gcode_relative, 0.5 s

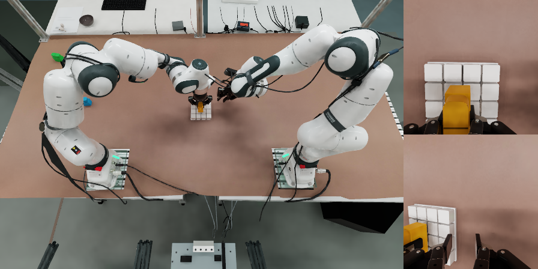R 363 -128 79, 1 42 -91, -1 -91 -42, 37. L 328 -2 67, 0 0 -100, 2 -100 0, 32. Camera -300 -8 1109, 39 0 -92, -1 -100 -1

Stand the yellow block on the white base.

T1 G91 G1 X0.4 Y0.6 Z0.4 A0.0 B0.0 C0.0 S37.0
T2 G91 G1 X0.4 Y0.0 Z-2.4 A0.0 B0.0 C0.0 S7.6
